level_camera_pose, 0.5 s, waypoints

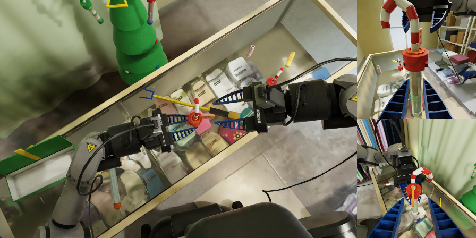R 102 609 175, -93 38 -2, -2 -1 100, 44. L 37 696 168, 97 8 25, 25 0 -97, 23. Camera 910, 0 97 25, 100 0 0
R525652294407538498498499600044 L509674292597508525525500403023

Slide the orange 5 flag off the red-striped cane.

R520655292407538497497499600045 L509674292596508525525500403000
